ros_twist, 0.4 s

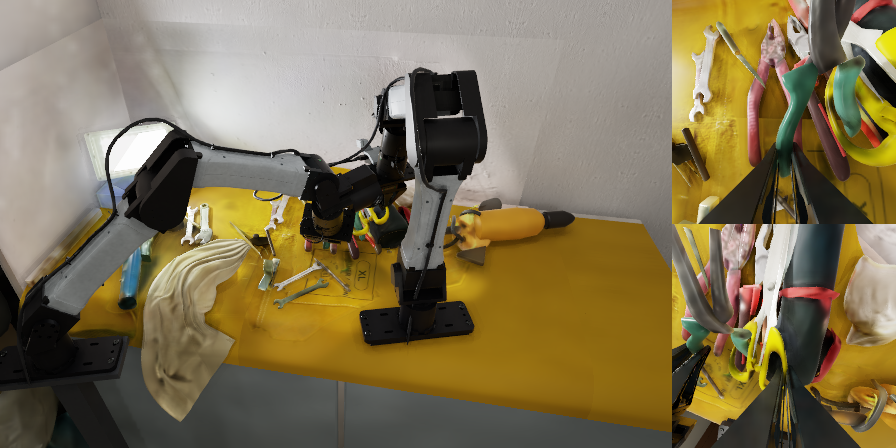R 267 -301 87, 12 7 -99, 30 -95 -3, 6. L 234 -177 42, 57 -6 -82, -26 -96 -11, 16. Camera -552 -95 696, 78 -10 -62, -13 -99 0

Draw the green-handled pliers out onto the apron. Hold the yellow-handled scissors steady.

right_twist: {linear: {x: 0.001, y: 0.003, z: 0.000}, angular: {x: 0.02, y: -0.01, z: 0.01}}
right_gripper: {position: 0.000}
left_twist: {linear: {x: 0.029, y: 0.009, z: 0.059}, angular: {x: -0.10, y: -0.05, z: 0.05}}
left_gripper: {position: 0.000}
